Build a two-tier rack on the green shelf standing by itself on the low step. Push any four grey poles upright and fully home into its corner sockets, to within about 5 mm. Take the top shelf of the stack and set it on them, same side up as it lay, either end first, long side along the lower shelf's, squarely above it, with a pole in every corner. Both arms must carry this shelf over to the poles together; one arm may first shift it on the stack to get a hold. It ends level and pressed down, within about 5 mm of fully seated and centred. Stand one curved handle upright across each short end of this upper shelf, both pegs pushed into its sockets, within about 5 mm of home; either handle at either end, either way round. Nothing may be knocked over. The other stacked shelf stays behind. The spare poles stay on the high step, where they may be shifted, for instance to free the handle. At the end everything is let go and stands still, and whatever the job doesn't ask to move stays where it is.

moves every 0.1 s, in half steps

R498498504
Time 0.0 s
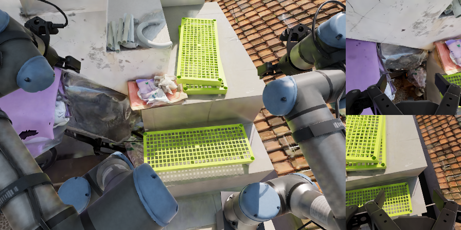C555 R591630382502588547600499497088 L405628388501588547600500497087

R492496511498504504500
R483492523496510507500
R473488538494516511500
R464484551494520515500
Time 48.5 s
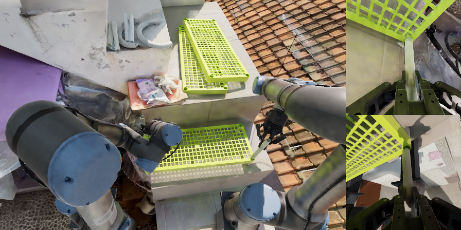C555 R601708349459562434586502449018 L464712383455570556423500437019

R504506502
R504508502
R504506502
R504506502
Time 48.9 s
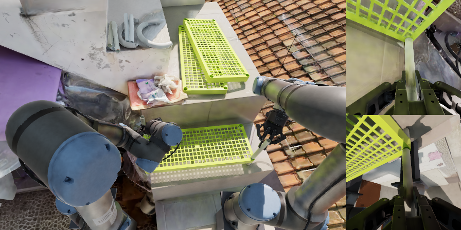C555 R601709349459562434586502449018 L464712383455570556423500437019

R504506502
R502506501
R500506500
R499506497
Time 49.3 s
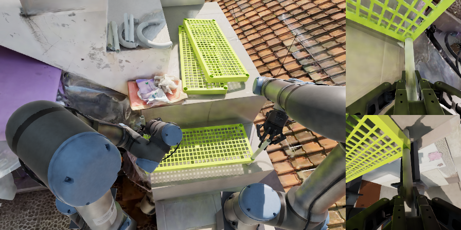C555 R601710349459563434586503449018 L464712383455570556423500437019

R497506496
R497506496
R497506496
R497506496
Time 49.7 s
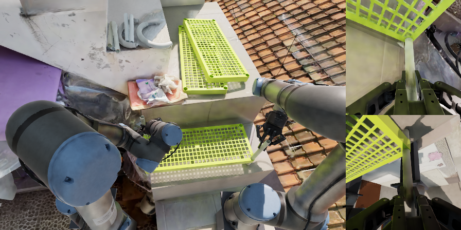C555 R601710348459563434586503449018 L464712383455570556423500437019

R497506496
R497504496
R499506497
R499506497
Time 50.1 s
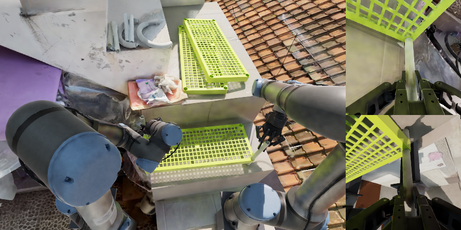C555 R601711348459562434586503449018 L464712383455570556423500437019

R500506500
R498506499
R500506500
R500506500
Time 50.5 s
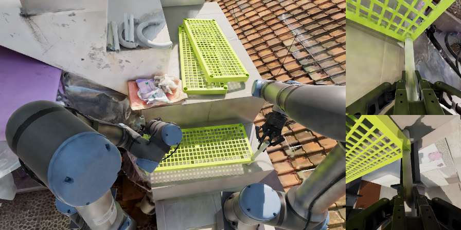C555 R601712348459563434586503449018 L464712383455570556423500437019

R500506500
R502508501
R500506500
R500506500
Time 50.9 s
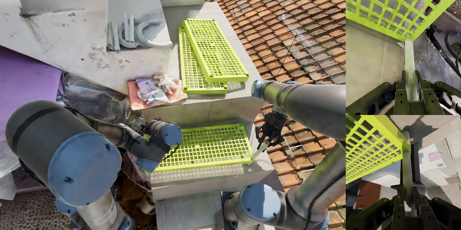C555 R601713348459562434586503449018 L464712383455570556423500437019

R500506500
R502508501
R502506501
R500506500
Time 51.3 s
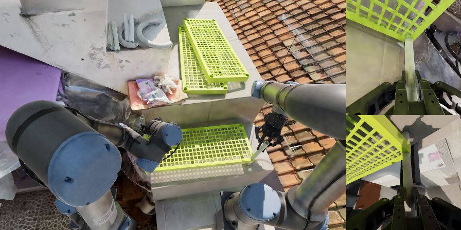C555 R601713348459562434586502449018 L464712383455570556423500437019

R500506500
R500508500
R501508498
R501508498
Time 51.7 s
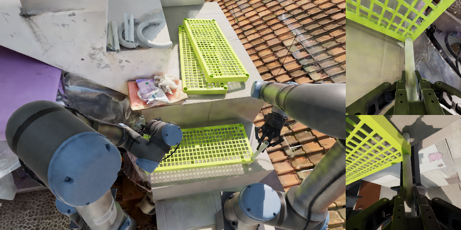C555 R601714349459563434586503449018 L464712383455570556423500437019

R501508498
R500506500
R500500500
hold
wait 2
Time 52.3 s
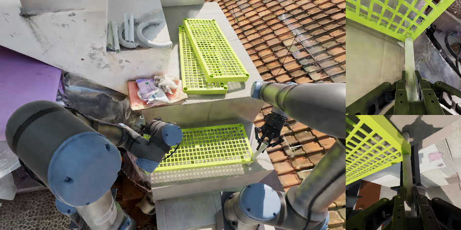C555 R601715348459562434586502449018 L464712383454569556423500437019

R500500500500500500514
R500500500500500500511
R500502500500500500511
hold
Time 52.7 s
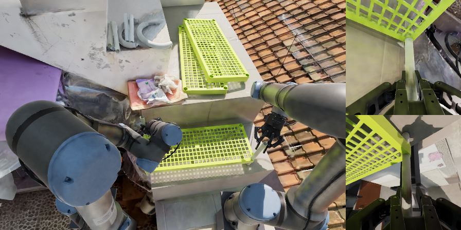C555 R601715348459562434586502449030 L464712383455570556423500437019

hold
hold
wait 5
R510480515
R518462530
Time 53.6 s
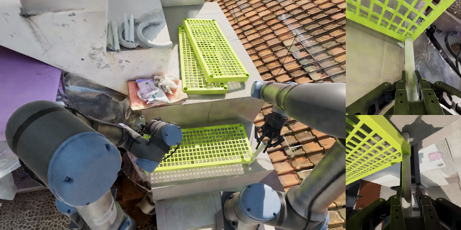C555 R602713350459562433586502449029 L464712383455570556423500437019

R533432553
R537418562
R529440544
R513474518
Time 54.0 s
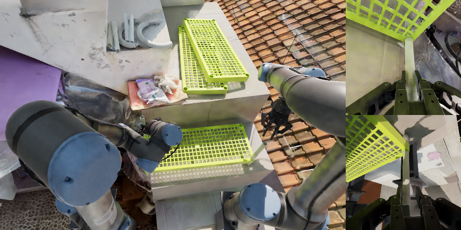C555 R607702358459562434586502449029 L464712383455570556423500437019

hold
hold
hold
hold
L500500500500500500514
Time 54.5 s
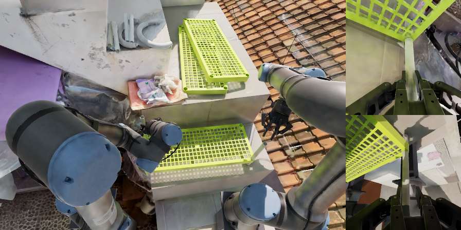C555 R607702358459562433586502449029 L464712383455570556423500437019

L500500500500500500510
L500500500500500500510
hold
hold
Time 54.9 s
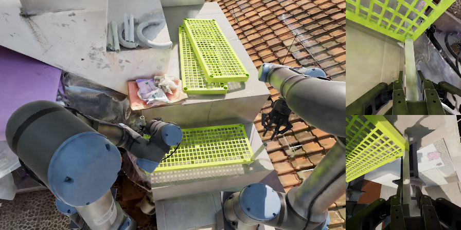C555 R607702358459562433586502449029 L464712383455570556423500437028

hold
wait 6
L510480489
L519460476
L535426460
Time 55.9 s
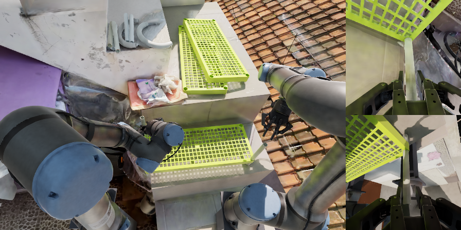C555 R607702358459562434586502449029 L466708380454570555423499437028

L542410450
L532434465
L515470485
hold
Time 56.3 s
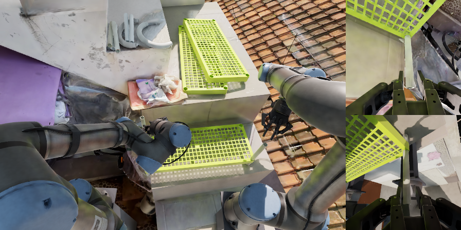C555 R607702358459562434586502449029 L471698375455570555423500437028

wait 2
L497486501504498497500
L488454501509490491500
L471408499516480482500
L455366492524470472500
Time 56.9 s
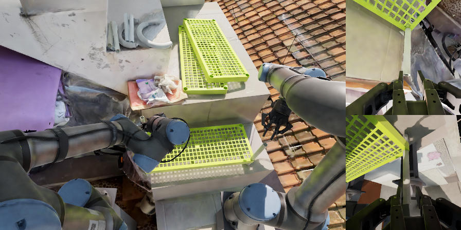C555 R607702358459562434586502449029 L468688374455569557428509431028

L439342479528464467500
L427336462530462464500
L419344448530462464500
L419366439528466467500
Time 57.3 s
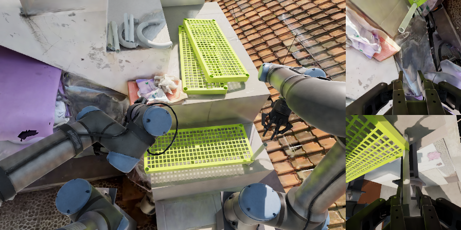C555 R607702358459562434586502449029 L454660367456568559450537421028

L432398444523472474500
L456436459514482482500
L481470481506492492500
L496492495
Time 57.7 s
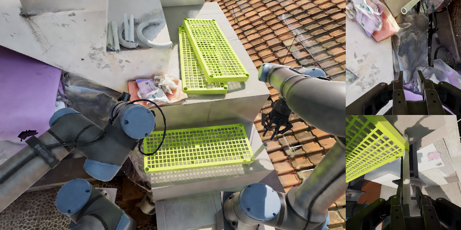C555 R607702358459562434586502449029 L447649361457568560463547420028

hold
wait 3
L502496505501498498500
L509482525506492492500
L520462556516482483500
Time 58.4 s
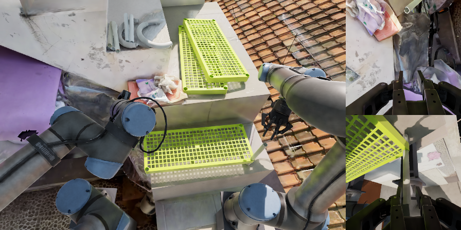C555 R607702358459562434586502449029 L447648362457567560465549420029

L532444589524472472500
L540432618532464465500
L544424645538458459500
L545424668542452454500
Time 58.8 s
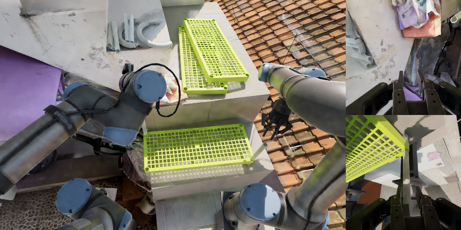C555 R607702358459562434586502449029 L454637381457565563492567426029

L540428690545448449500
L534440706549448446500
L525452714551448446500
L515466716551450446500
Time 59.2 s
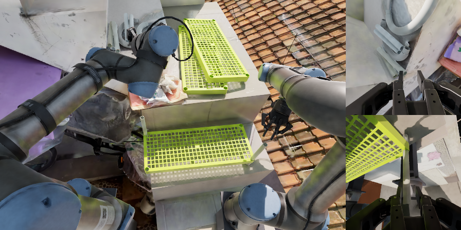C555 R607702358459562434586502449029 L461625422456558568542581459029

L504478712550450447500
L491492701547454450500
L483504683544460455500
L477512660539466460500
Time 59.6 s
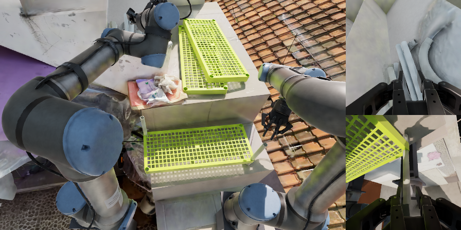C555 R607702358459562434586502449029 L459624458453551572572569498029

L479516631533472468500
L481514596526478475500
L487510559516488486500
L493504526508494493500
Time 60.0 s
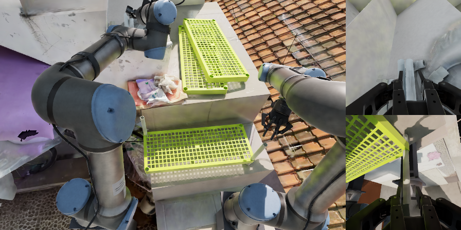C555 R607702358459562434586502449029 L456626474451547573580558516029

L498500508
hold
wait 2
L498500499
L498502499
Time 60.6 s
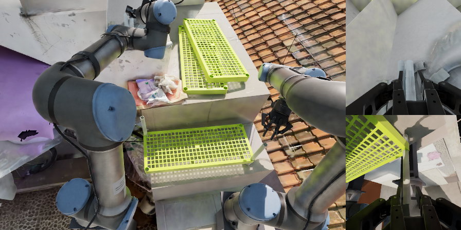C555 R607702358459562434586502449029 L456626475451547573581557517029

L496504498
L498504499
L496504498
L496504498
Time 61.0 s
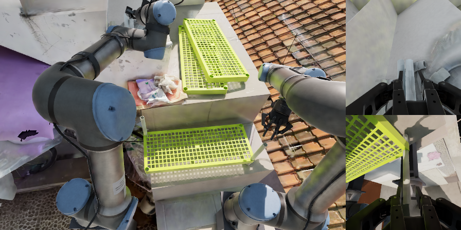C555 R607702358459562434586502449029 L456627475451547573581557517029

L496504498
L497502496
L497502496
L497502496
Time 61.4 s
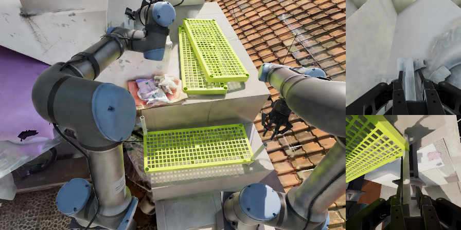C555 R607702358459562434586502449029 L455628474451547573581557517029

L498502499
L496502500
L496502500
L496504500
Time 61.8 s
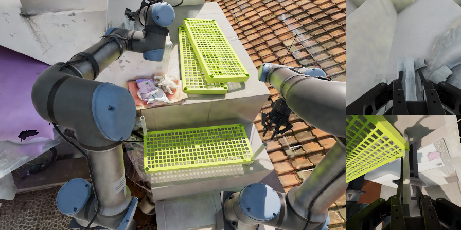C555 R607702358459562434586502449029 L454629474451547573581557517029

L498504499
L496504498
L496504500
L496504500
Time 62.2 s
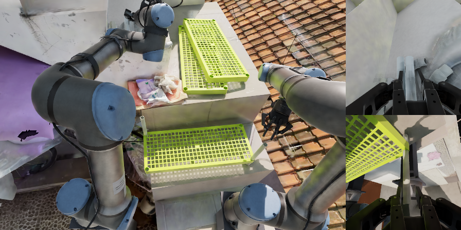C555 R607702358459562434586502449029 L454629474451547573581557517029

L497504501
L498506499
L498504499
L498504499
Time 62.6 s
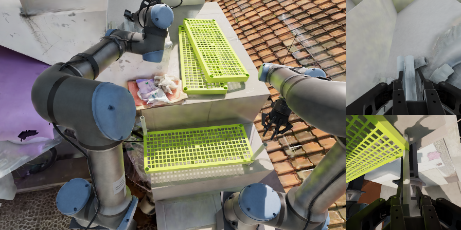C555 R607702358459562434586502449029 L454630474451547573581557517029

L496504500
L496504500
L496506500
L497504501
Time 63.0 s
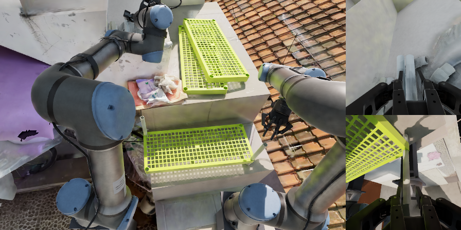C555 R607702358459562434586502449029 L453631474451547573581557517029

L496506500
L496506500
L498506499
L498504499
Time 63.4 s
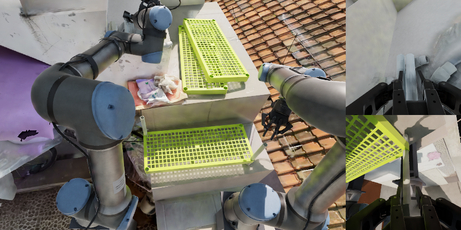C555 R607702358459562434586502449029 L452631474451547573581557517029

L498504499
L497506501
L497506501
L500500500
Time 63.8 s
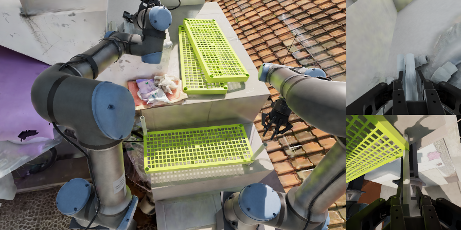C555 R607702358459562434586502449029 L452631475451547574581556518029

L500500500
hold
hold
hold
L498502499500500500493
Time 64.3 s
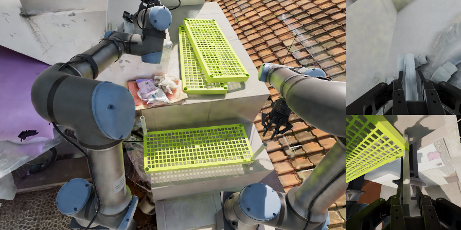C555 R607702358459562434586502449029 L452631475451547573581557517029

L496506500500500500493
L497504501500500500471
L497508501500500500478
L500508500500500500479
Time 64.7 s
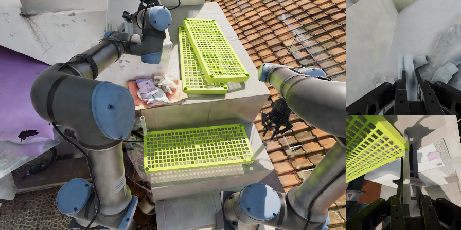C555 R607702358459562434586502449029 L452631475451547574581556518018

L498508499500500500482
L498508499497500501482
L498508499497500501482
L498508499
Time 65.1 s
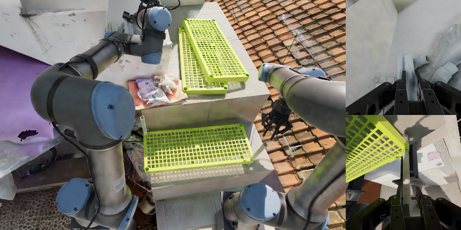C555 R607702358459562434586502449029 L452631475451546574581556518018

L497506501
L497506501
L498506499
L500506500
L500506500
L505488498
L513472498
L530432482
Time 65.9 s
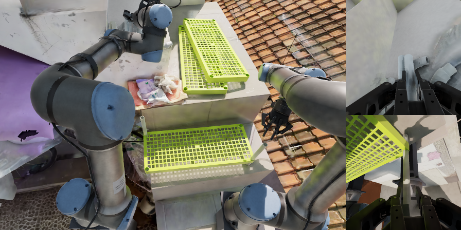C555 R607702358459562434586502449029 L453629474451547573581557517018

L544402464
L533424468
L515466485
hold
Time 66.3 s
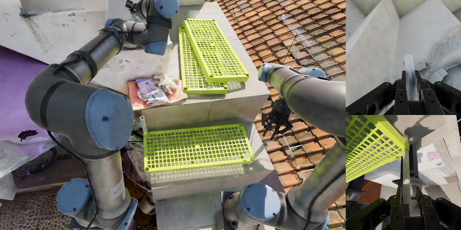C555 R607702358459562434586502449029 L458618470451547573581557517018

hold
L517494489497506501490
L564486452487522507490
L624478398475546518490
L672472340465568529490
L689472295460584533490
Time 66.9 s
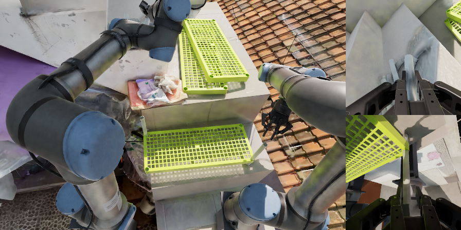C555 R607702358459562434586502449029 L481614450468555577573566483018

L682478261460592538490
L656490247463592537490
L620500258471586534490
L580502300477570526490
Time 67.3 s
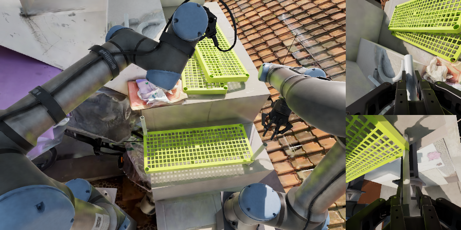C555 R607702358459562434586502449029 L507613407497568573534569437018

L545504368486546518490
L517502441494520508490
L504502484
hold
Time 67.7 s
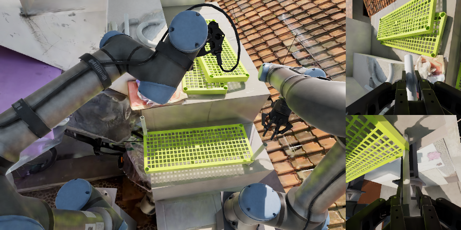C555 R607702358459562434586502449029 L511613395504571570521568430018

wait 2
L502542492495500506490
L505652469476500524490
L493792424453502547490
L492734435460502538490
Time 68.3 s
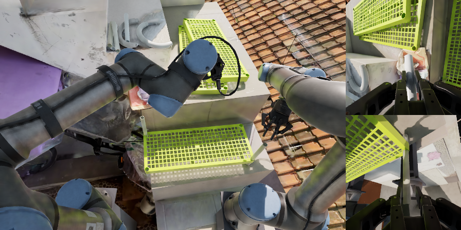C555 R607702358459562434586502449029 L511644387491582557510558419018

L456774391452502552490
L408806341444502568490
L414770355452502561490
L379720344457504561490
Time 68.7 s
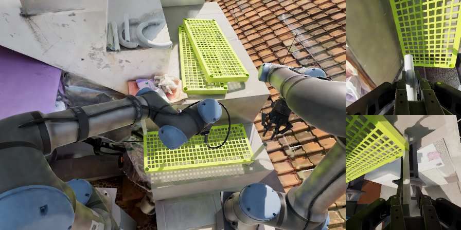C555 R607702358459562434586502449029 L497691364461587532493531405018

L349688332458506566490
L364664350462506559490
L385594388474506545490
L420550429484504530490
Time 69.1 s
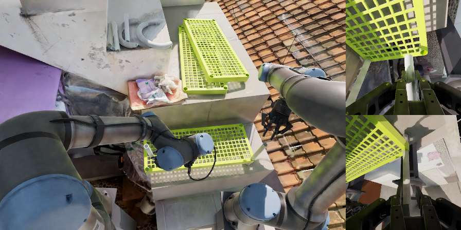C555 R607702358459562434586502449029 L475716339435574516483507402018

L431544439487504525490
L484508487497502505490
hold
hold
